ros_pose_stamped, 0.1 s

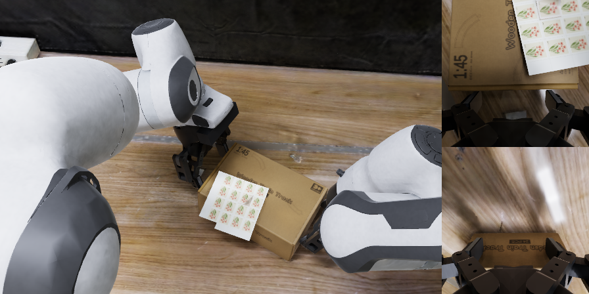R 560 -139 44, 14 29 -95, -88 47 1, 85. L 668 66 44, -16 -28 -95, -88 47 0, 85. Camera 152 7 794, 61 5 -79, 8 -100 0
right_pose: {position: {x: 0.5603, y: -0.1389, z: 0.0442}, orientation: {x: -0.508, y: 0.846, z: 0.089, w: 0.136}}
right_gripper: {position: 0.0850}
left_pose: {position: {x: 0.6681, y: 0.0658, z: 0.0436}, orientation: {x: 0.509, y: -0.845, z: 0.083, w: 0.142}}
left_gripper: {position: 0.0850}

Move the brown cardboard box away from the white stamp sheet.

right_pose: {position: {x: 0.5646, y: -0.1329, z: 0.0453}, orientation: {x: -0.506, y: 0.845, z: 0.092, w: 0.146}}
right_gripper: {position: 0.0849}
left_pose: {position: {x: 0.6648, y: 0.0577, z: 0.0427}, orientation: {x: 0.506, y: -0.845, z: 0.086, w: 0.152}}
left_gripper: {position: 0.0849}
